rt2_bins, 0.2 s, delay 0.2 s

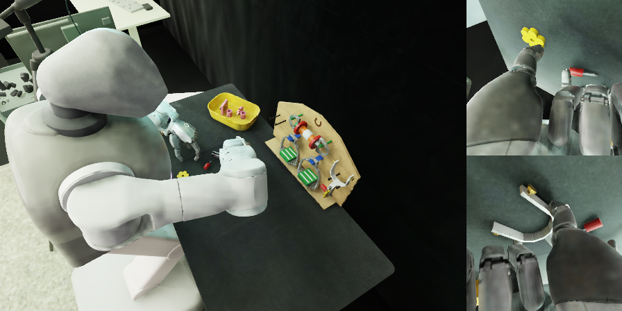R 445 43 17, -1 -1 -100, -84 -55 1, 70, tips -59 -57 202, -58 -142 201, -27 -79 96, -7 -82 91, 12 -87 82. L 281 148 41, -19 -42 -89, 93 -38 -2, 47, tips -55 67 197, -54 124 197, -26 79 97, -7 82 92, 11 86 82. Camera 86 -554 926, 32 54 -78, 86 -51 0

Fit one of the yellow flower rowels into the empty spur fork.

0 128 128 128 128 128 128 183 128 128 128 128 128 128 128 128 128 128 128 128 128 128 128 129 128 128 128 128 127 121 128 128 128 128 128 128 128 128 128 128 128 128 128 128 128
